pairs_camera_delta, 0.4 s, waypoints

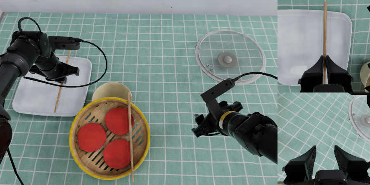R 197 60 657, -14 -12 98, 85 -52 5, 46. L -252 -44 736, 1 32 95, 100 4 -3, 6. Camera 683, 0 -48 -88

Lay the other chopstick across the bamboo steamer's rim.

R: position x=+0 y=+0 z=+0 grip=+1 | L: position x=+0 y=-2 z=-3 rotation rx=-0.3 ry=+0.0 rz=+0.0 grip=-6
